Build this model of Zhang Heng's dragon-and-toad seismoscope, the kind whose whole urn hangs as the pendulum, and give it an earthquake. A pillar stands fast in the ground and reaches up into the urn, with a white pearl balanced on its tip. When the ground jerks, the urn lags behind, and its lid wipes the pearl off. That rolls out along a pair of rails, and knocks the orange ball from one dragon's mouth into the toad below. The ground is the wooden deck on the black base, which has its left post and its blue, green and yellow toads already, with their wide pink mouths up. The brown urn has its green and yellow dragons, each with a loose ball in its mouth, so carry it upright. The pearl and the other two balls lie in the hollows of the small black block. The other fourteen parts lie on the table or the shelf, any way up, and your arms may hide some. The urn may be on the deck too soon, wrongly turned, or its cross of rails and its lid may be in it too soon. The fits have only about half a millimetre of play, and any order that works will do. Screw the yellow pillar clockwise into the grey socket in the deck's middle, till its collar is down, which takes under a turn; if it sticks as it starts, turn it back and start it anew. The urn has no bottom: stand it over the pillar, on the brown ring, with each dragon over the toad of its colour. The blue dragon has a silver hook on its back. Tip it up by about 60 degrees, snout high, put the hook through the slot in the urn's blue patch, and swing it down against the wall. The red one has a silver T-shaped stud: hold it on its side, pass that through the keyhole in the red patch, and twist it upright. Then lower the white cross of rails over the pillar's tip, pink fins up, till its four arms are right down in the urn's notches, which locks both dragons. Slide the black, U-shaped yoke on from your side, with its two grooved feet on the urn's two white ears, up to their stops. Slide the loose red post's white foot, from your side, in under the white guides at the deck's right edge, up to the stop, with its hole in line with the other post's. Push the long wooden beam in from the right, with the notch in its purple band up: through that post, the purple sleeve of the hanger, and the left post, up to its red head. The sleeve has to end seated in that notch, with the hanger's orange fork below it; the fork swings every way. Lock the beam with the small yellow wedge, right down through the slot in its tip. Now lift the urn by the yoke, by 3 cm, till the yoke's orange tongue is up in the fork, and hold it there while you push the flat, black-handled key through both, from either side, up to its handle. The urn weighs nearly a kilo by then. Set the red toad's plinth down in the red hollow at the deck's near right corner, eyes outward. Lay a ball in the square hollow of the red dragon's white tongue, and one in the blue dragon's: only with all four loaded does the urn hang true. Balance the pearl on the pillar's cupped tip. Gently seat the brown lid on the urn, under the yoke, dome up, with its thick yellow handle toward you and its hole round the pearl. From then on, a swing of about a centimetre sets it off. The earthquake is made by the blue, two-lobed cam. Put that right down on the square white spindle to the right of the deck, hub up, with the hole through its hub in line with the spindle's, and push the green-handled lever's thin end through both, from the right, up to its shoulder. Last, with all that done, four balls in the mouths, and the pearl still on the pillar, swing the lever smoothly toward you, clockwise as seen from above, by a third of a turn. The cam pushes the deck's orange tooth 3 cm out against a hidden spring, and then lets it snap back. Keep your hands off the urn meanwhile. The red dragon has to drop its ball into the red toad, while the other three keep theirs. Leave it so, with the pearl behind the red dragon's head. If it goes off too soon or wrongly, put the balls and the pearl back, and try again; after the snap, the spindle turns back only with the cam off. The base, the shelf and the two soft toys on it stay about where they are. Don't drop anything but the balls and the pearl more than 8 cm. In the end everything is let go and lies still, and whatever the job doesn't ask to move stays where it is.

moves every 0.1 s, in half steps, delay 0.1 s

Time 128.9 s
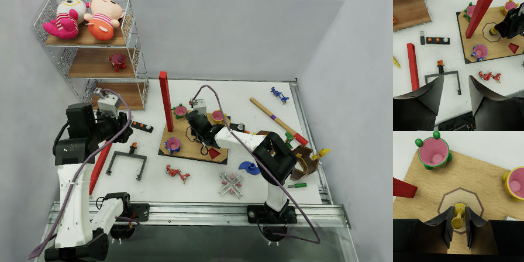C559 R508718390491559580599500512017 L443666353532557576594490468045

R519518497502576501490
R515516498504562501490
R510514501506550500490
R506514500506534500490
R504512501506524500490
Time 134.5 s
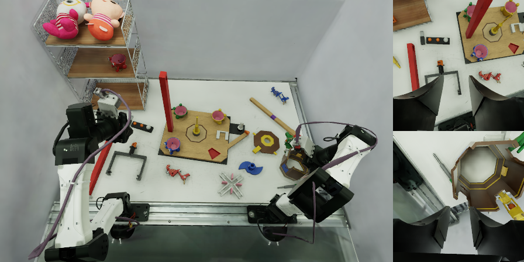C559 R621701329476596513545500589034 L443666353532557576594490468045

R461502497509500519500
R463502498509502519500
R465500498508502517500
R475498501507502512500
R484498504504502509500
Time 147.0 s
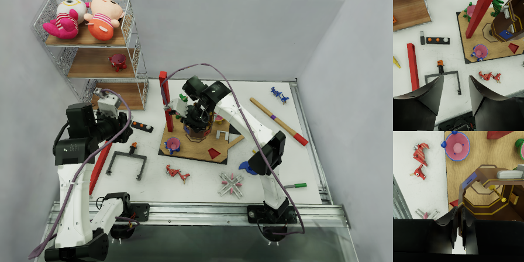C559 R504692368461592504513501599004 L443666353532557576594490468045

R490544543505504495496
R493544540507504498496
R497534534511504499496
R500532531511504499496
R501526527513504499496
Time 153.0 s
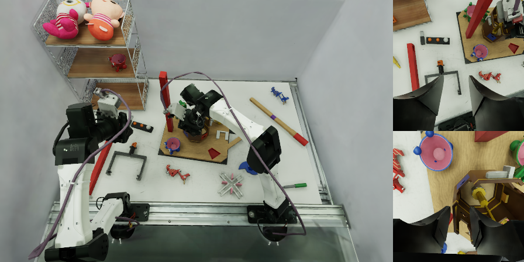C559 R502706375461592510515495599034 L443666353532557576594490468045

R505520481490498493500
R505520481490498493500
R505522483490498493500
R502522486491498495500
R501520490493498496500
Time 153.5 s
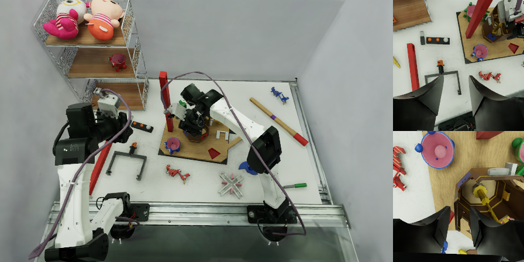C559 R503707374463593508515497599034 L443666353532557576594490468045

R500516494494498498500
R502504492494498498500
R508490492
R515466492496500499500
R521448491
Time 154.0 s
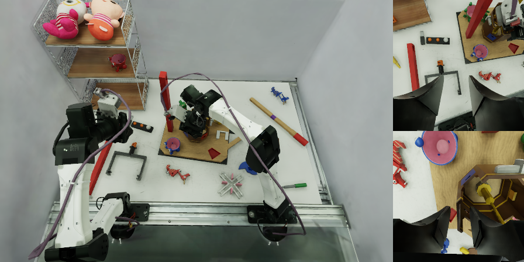C559 R505708372466594505515500599034 L443666353532557576594490468045

R536420491499508502500
R550408493499514502500
R571402507505532504491
R581392523512546508491
R594412551521568512493
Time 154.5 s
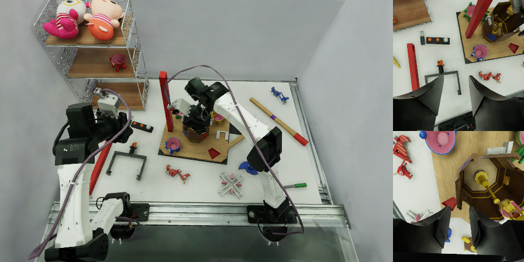C559 R512696374466594508523500597026 L443666353532557576594490468045

R601434578527586514500
R610472597529598514500
R612498613531606517500
R614510613534610520500
R616506612539610523500
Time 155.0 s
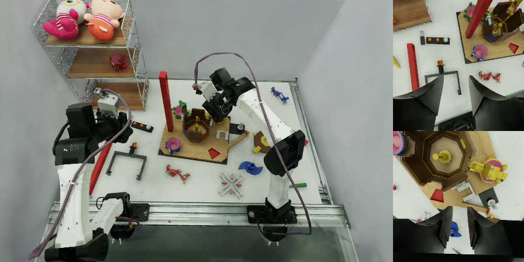C559 R533695386475591533569494572026 L443666353532557576594490468045

R622494605546610528500
R626482600552612529500
R634478594556610530500
R637478589558610531500
R634480594560604531500
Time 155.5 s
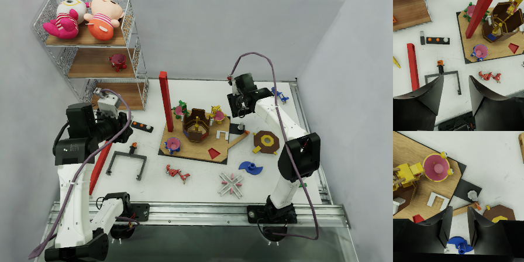C559 R558702398495582557599495516026 L443666353532557576594490468045

R631478601560602531500
R627476617562596530500
R628478628561592528500
R633492627559588525500
R639510620556586524500
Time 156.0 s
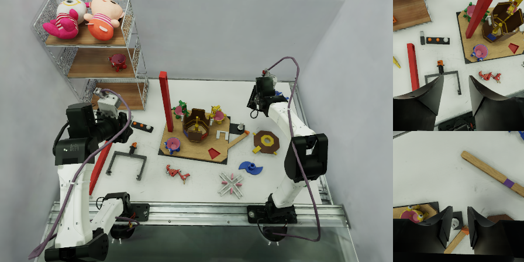C559 R582705414519567572592513463026 L443666353532557576594490468045

R646506608558582525500
R652492601564582522500
R650492594564574518500
R643500588560568515500
R618510581549552510500
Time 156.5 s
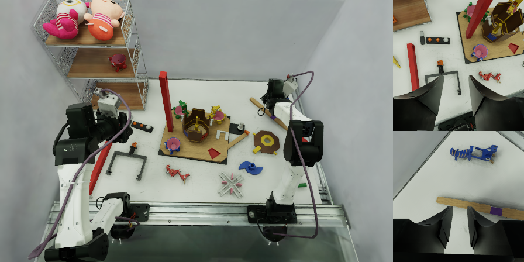C559 R607716429543556571566533433026 L443666353532557576594490468045

R600512574540538507500
R572496560533526501500
R552480550528518497500
R536464535524514496500
R525456528522512496500
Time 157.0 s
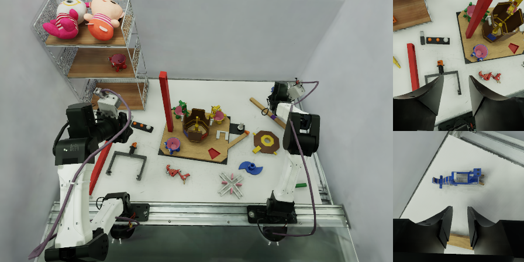C559 R617724437550552569556541428026 L443666353532557576594490468045

R524458519519512497500
R525464515518512497500
R523468513516510496500
R523468513516510496500
R521470512516510496500
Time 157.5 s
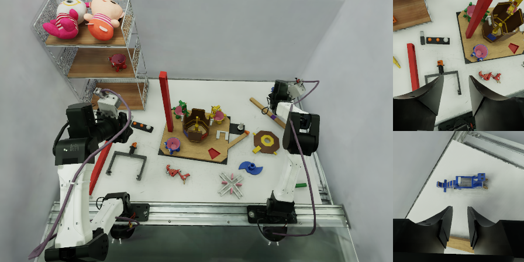C559 R618722438552549570556544429026 L443666353532557576594490468045

R516476509511508497500
R509484505507504498500
R504494501
hold
hold
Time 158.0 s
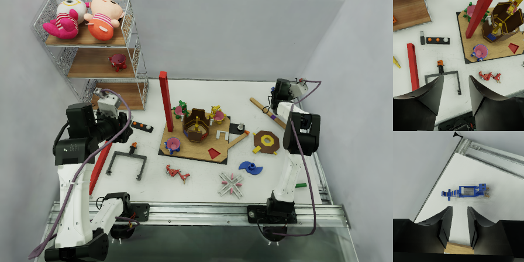C559 R621719440555544571554547430026 L443666353532557576594490468045

R499502498
R497504497
R497502497
R497504497
R497502497
R497504497
R497504497
R497502497
R500506500
R501508504
R510514515
R520522526
R530530540
R534542541
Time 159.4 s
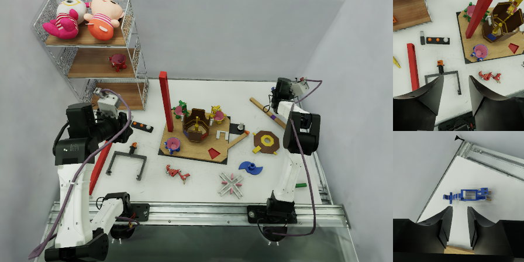C559 R623719443555543572553548430026 L443666353532557576594490468045

R530544535494498500500
R522538531494498500500
R512528522494496500500
R506518516
R502516507
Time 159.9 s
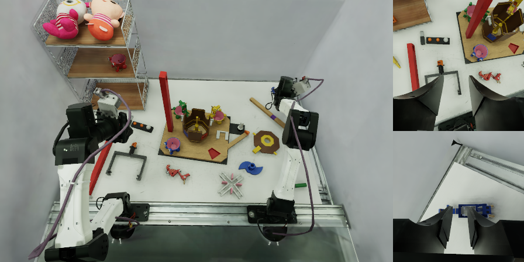C559 R628723449556544571552548429026 L443666353532557576594490468045

R501516504
R501518504
R499518504
R499518504
R499516502
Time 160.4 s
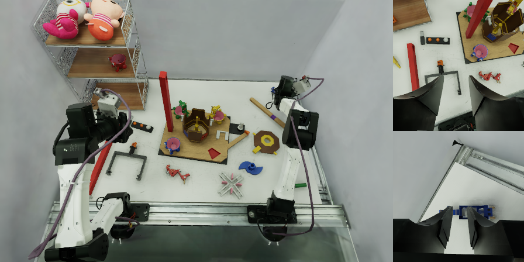C559 R628724449555544571553547430026 L443666353532557576594490468045

R500510500
hold
R502496501
R501494502
R500496500
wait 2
R500498500502502501474
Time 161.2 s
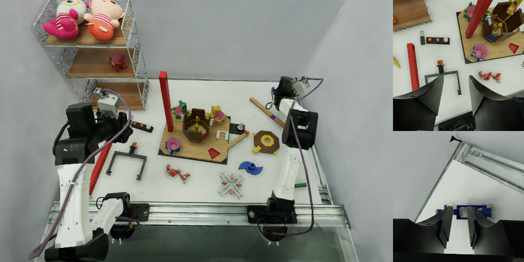C559 R628726449554545571554546429026 L443666353532557576594490468045

R500498500502502501474
R500498500502502501484
R501500498500502500491
R501500498500502500491
R501500498500500500491
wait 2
R499498498
R499498498
R499486496
R500476494498500499491
R499452496
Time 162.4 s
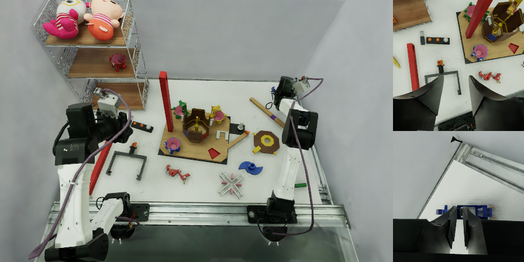C559 R628725449554545571554546429010 L443666353532557576594490468045

R499426496
R501414498
R501402502504500499491
R502408507509500498491
R500420506511500497491
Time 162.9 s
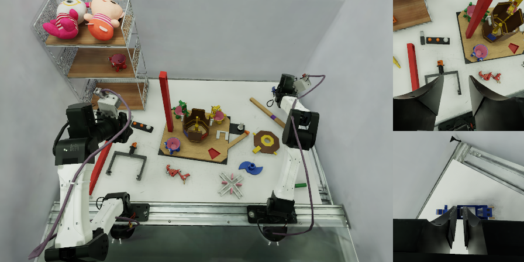C559 R628721449554548569553544428010 L443666353532557576594490468045

R501434504509500498491
R501442504509500498491
R501442504509500498491
R502440507511500497491
R502442507511500497491
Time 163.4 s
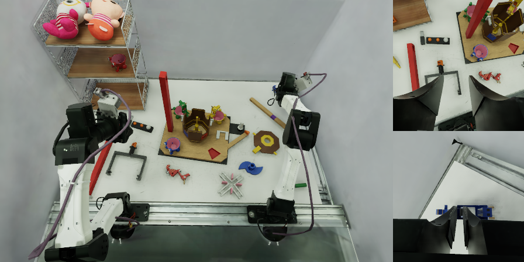C559 R628719448554548569553544427010 L443666353532557576594490468045

R502450509509500498491
R502470507507500498491
R501496502
R501518496
R499522496
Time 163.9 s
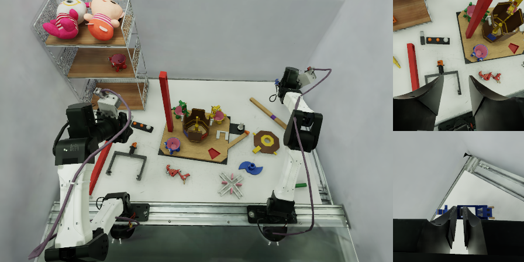C559 R628710450555543572554548430010 L443666353532557576594490468045

R499522496
R499522496
R501520496
R501516498
R500510500
R502508501
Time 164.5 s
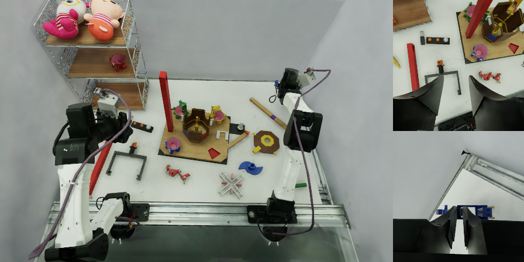C559 R628712449554544571554547430010 L443666353532557576594490468045

R502508501
R493502504 L490502497502494501500
R484496506502502501491 L480502496504490499500
R457474519508500500491 L454512487509476498500
R431452530515500498491 L429524478511464499500
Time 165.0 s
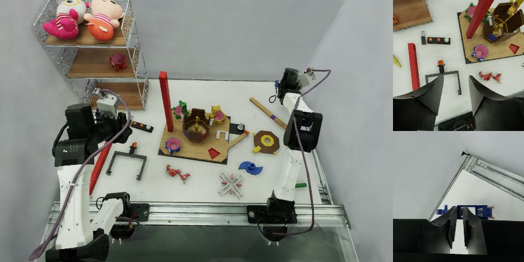C559 R629712449556544571553546429010 L441666353528556578596490472045

R391422546525496499491 L430530474509462498500
R358394560534494499491 L442524477509468498500
R345370562541492501491 L471514492507484498500
R347362555545494502491 L487508501505494497500
R356366538545496504491 L500506508
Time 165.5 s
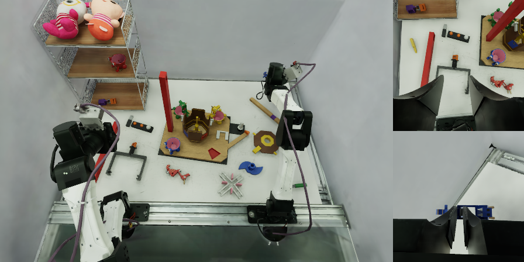C559 R605699457552532579558554439010 L430670347510552585599492493045

R361368527543498508491 L504504507
R358364516543496510491 L502504507
R354356509544496512491 L502504507
R353358498546496515491 L503504505
R351356489545494519491
